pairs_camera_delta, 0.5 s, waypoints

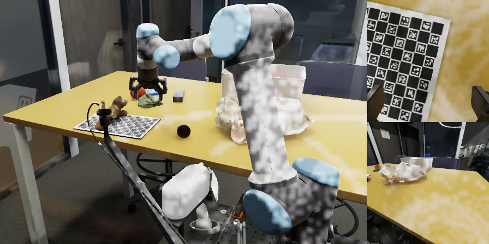R -139 -92 1326, -6 77 63, 99 11 -4, 85. Camera 568, 0 -92 -39

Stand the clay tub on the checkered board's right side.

position x=+135 y=+61 z=-54 rotation rx=+4.2 ry=-11.0 rz=-9.1 grip=+1
